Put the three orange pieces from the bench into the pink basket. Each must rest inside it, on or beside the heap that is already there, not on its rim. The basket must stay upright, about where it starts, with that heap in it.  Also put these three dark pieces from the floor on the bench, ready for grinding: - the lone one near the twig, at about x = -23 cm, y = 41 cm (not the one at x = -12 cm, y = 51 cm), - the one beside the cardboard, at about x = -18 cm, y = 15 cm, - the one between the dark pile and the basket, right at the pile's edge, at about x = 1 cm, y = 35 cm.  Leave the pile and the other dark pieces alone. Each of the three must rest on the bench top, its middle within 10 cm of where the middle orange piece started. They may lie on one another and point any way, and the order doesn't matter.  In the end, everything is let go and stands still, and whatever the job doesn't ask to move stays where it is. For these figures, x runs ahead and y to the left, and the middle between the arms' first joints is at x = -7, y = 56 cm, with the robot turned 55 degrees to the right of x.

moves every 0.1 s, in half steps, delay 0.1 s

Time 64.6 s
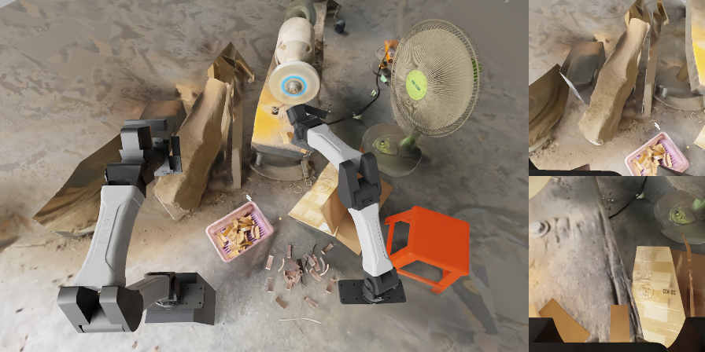C561 R543728412529577557590498457042 L432678358495568573600501505073

R505506503
hold
hold
hold
hold
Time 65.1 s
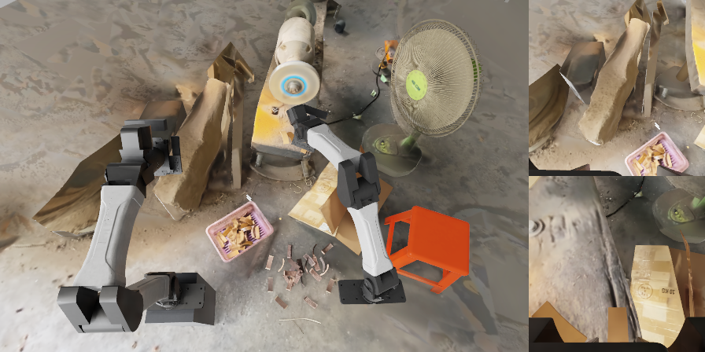C561 R544730412530577556590497456042 L432678358495568573600501505073

R498498501501500502460
R498498501501500502460
R498498501501500502472
R498498501500500500482
R498498501500500500482
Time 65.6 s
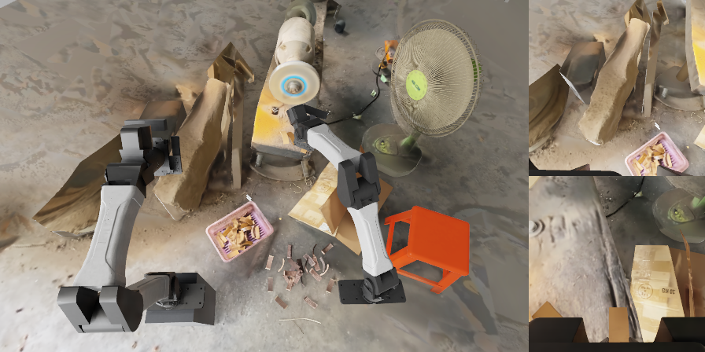C561 R544730413530577556590497456019 L432678358495568573600501505073

R498498501500500500482
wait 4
R497468503507498502490
R494434508514498506490
R494416506517498507490
R491398505519498509490
R487372493522496510490
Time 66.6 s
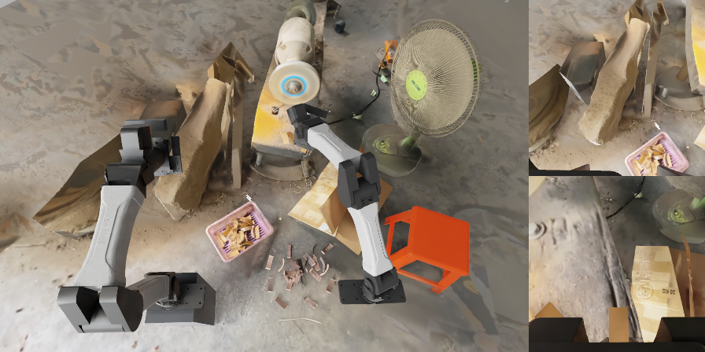C561 R544727413529576557590498456019 L432678358495568573600501505073

R483356478524494509490
R461376456520482511490
R439404439518472509490
R397452419514454506490
R363488409513440507490
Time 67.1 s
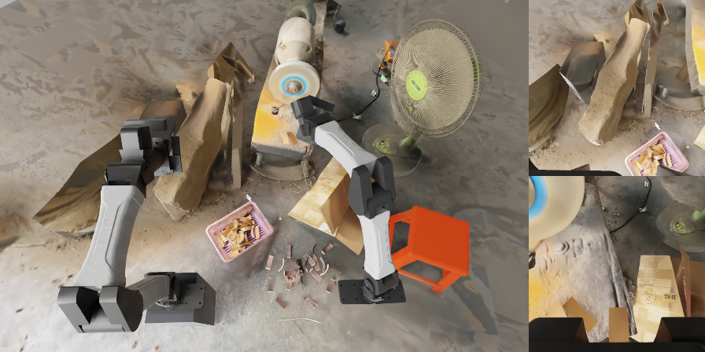C561 R542711407525573564592504460019 L432678358495568573600501505073

R349524406511430507490
R349540413511426509490
R360572435511428507490
R368596451511432507490
R372608471511436509490
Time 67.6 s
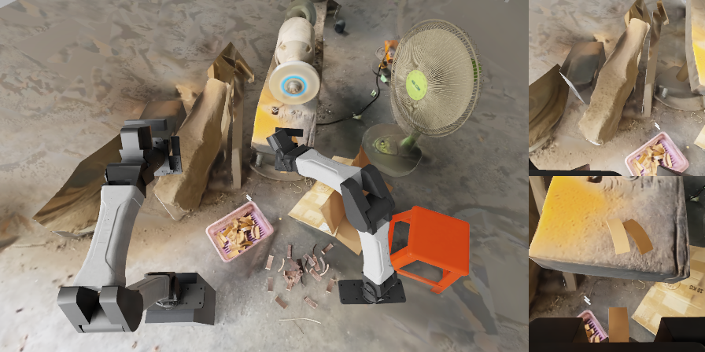C561 R519726386501576565600501498019 L432678358495568573600501505073

R376632478508440506490
R391650473505444503490
R401648472505446503490
R408642474508450504490
R411636477510452505490
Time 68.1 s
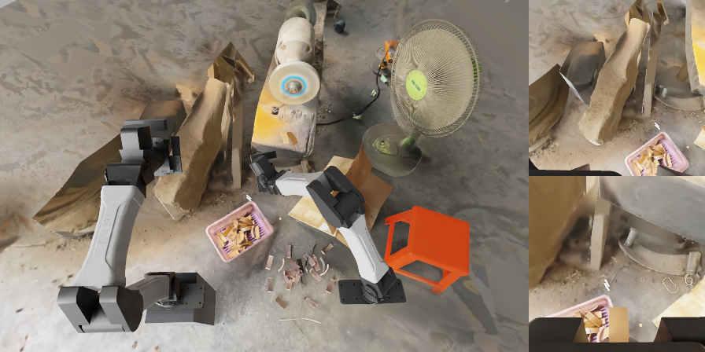C561 R502760379482578561595498530019 L432678358495568573600501505073

R414630479511454509490
R412624481514454512490
R414620481515456514490
R419622481515456514490
R426626479515460514490
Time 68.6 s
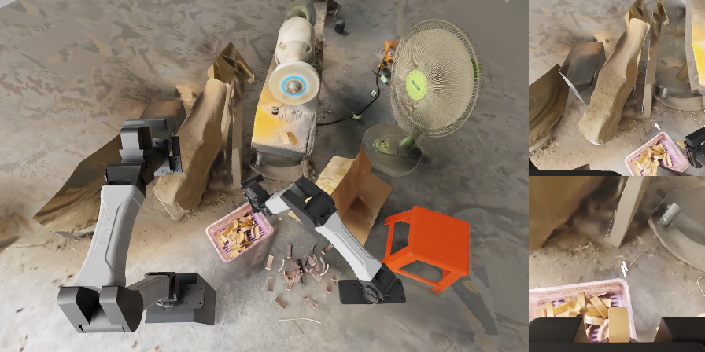C561 R495790372473579555588496548019 L432678358495568573600501505073

R433630479515462514490
R442628480515468516490
R447626483515470516490
R453606490516476518490
R457588497516480518490
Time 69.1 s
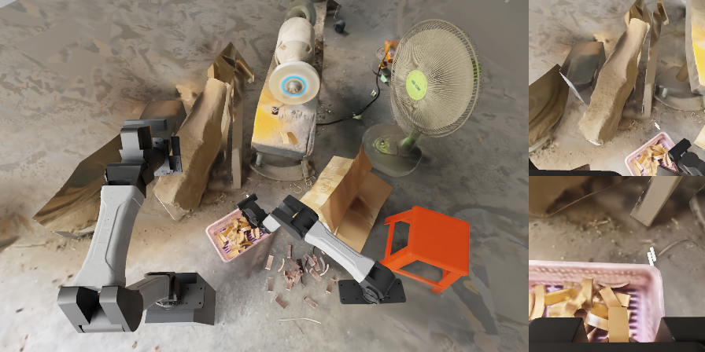C561 R490826367462576553579497561019 L432678358495568573600501505073

R461554502514484517490
R461532504514488517490
R463514503513488515490
R466508504511488515490
R470506499510488512490
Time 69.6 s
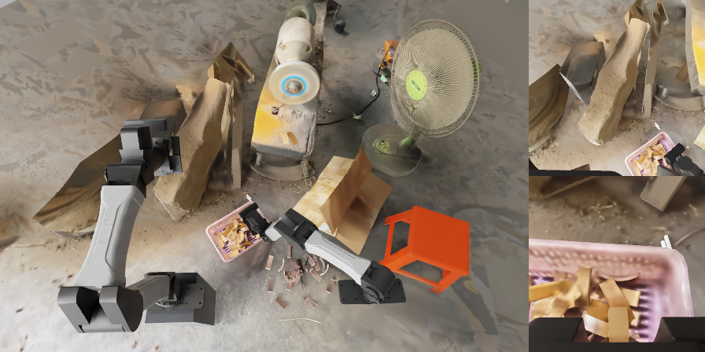C561 R489838367458572555578498562019 L432678358495568573600501505073

R474504496507490510490
R477500494507490508490
R477496494507490508490
R479496492506490506514
R481496491504490505514
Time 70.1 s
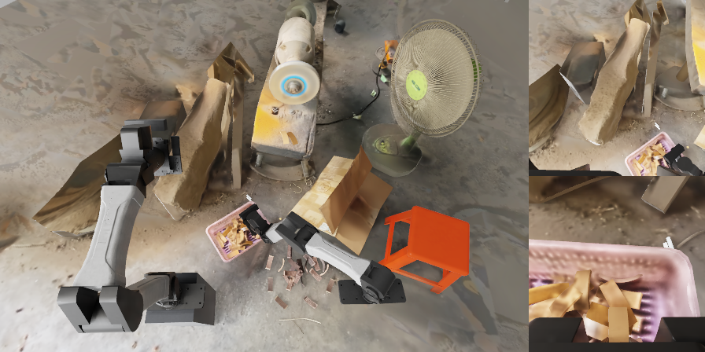C561 R489840368456570557578498562019 L432678358495568573600501505073

R481496491504490505514
R481496491504490505500
R481494491504490505500
R481494493504490505500
R484492495504492505500
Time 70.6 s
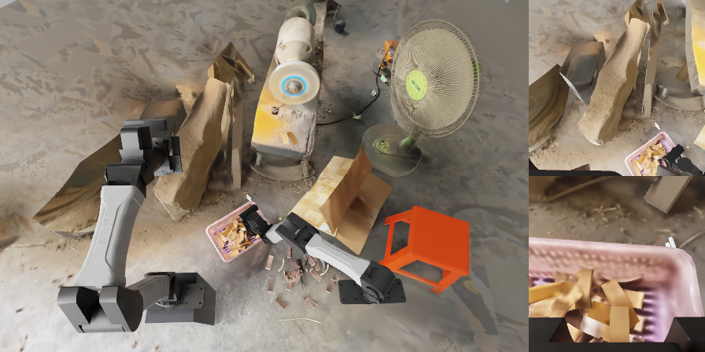C561 R488840367454569556577499564032 L432678358495568573600501505073

R491496497
R497498499
hold
R506504498
R507506496
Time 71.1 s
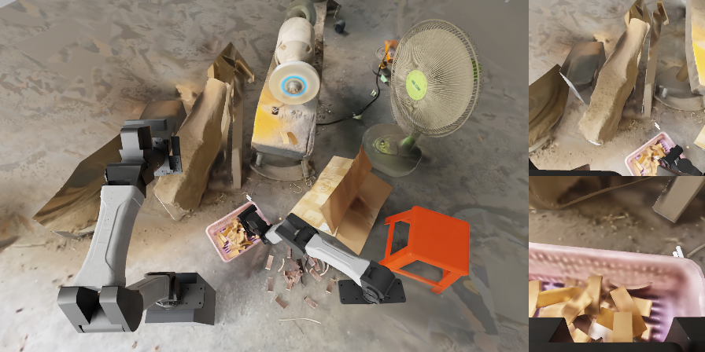C561 R486839367451567556575499566032 L432678358495568573600501505073

R507506496
R508506498
R508506498
R507506496
R508506498
R506504498
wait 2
R482470516503502501500
R460438533506502506500
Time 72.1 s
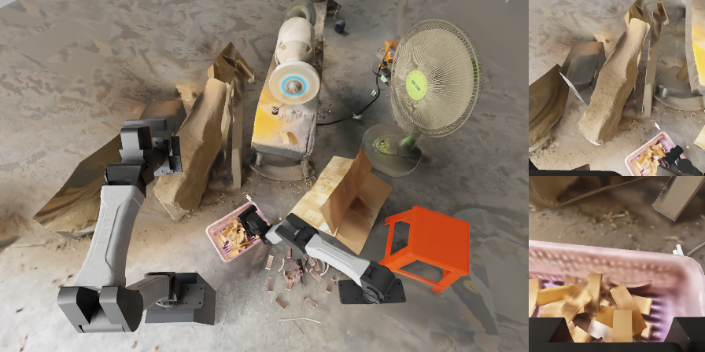C561 R486839366451567556575499566032 L432678358495568573600501505073

R460424533504502505500
R454402540506500505500
R443364545506500506500
R439336546506500506500
R455330516501498504500
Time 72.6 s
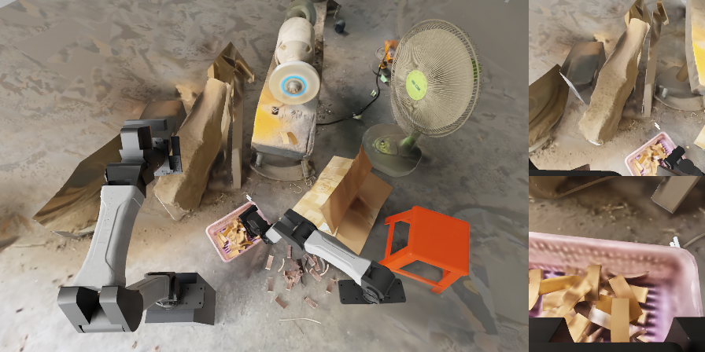C561 R489833364455572552575498566032 L432678358495568573600501505073

R470338484498496501500
R498372432490494495510
R518406396487492492510
R539434375482492489506
R548448370482492489500
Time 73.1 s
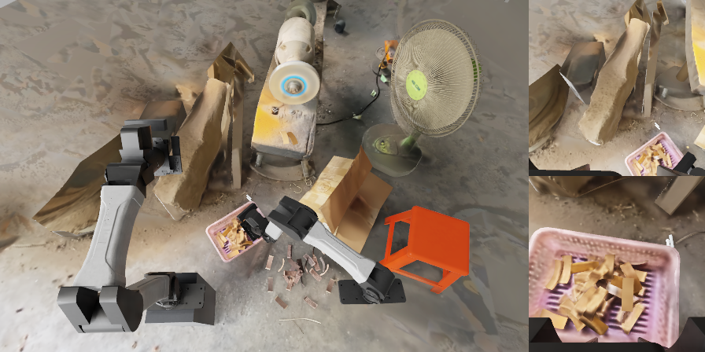C561 R497815346462583541570497571043 L432678358495568573600501505073

R548456378483494493500
R540458387486496496500
R532468394487496500500
R530478394487496500500
R541492395487498498500
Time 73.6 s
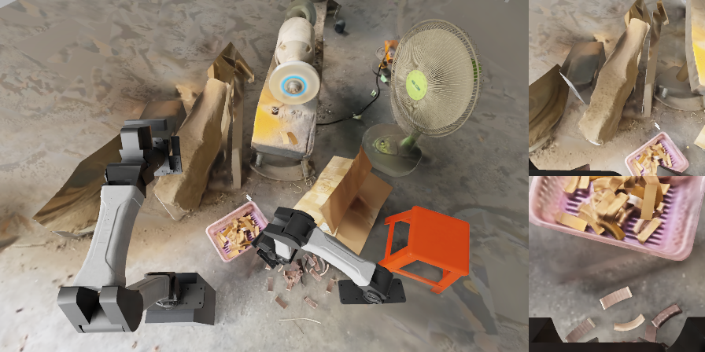C561 R518815319475593526565496576043 L432678358495568573600501505073

R550504392484498497500
R558514396486498496500
R569526397486498494500
R591532396484500488500
R601532401485500486500
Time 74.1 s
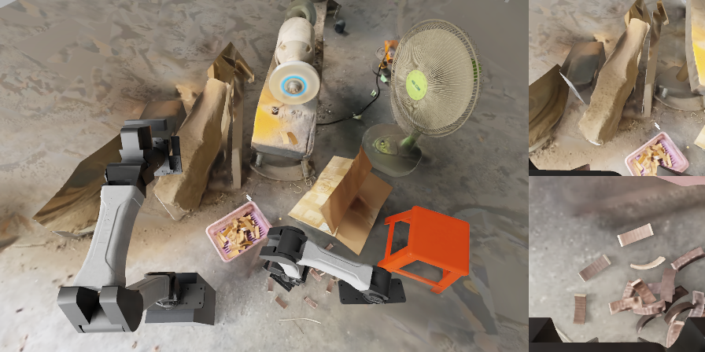C561 R535818296484598515559497580043 L432678358495568573600501505073

R599526415487502485500
R594520425490502488500
R578522442491504492500
R565528455494504494500
R532540473496508501500
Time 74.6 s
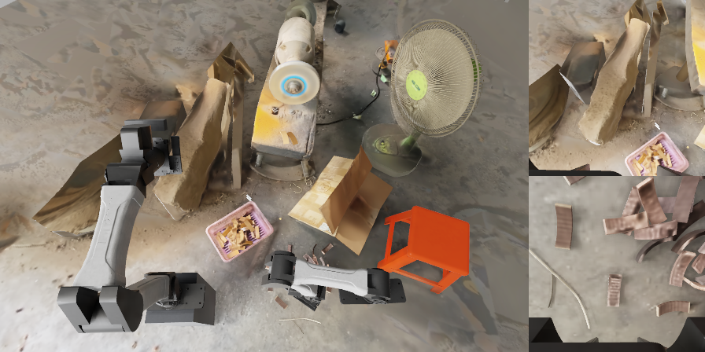C561 R564824278503600506554493584043 L432678358495568573600501505073

R500548485498508507500
R465552496500510515500
R444550501500508519500
R444536501502506518500
R453526502500506515500
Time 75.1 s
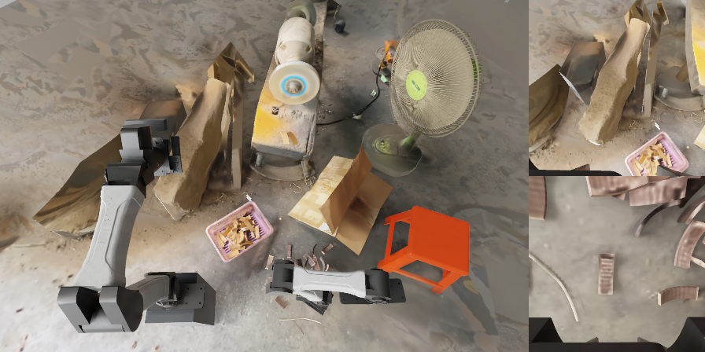C561 R569831276504600505556493582043 L432678358495568573600501505073

R461516502500504513500
R463512501499504511500
R463510501499504511500
R461510502501504510500
R461510502501504510500
R461510502501504510500
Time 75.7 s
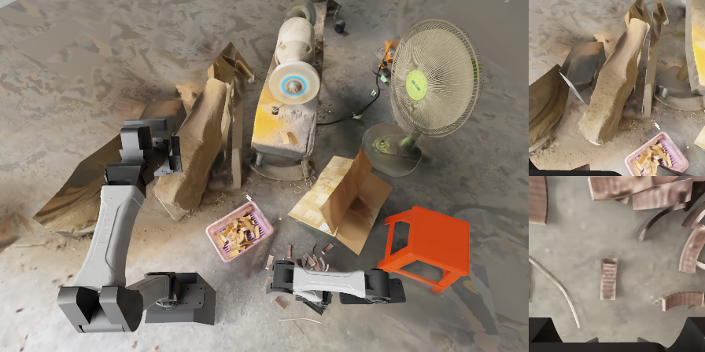C561 R568833276503600505557494582043 L432678358495568573600501505073

R467506502500504508500
R477502501500502506500
R485500500
R487500500
R490498501
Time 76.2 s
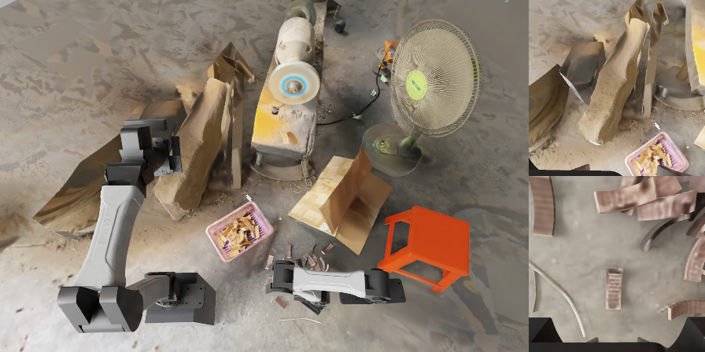C561 R566834277500600506558495581043 L432678358495568573600501505073

R490498501
R492498500
R492498500
R492498500
R494498502
R494498502
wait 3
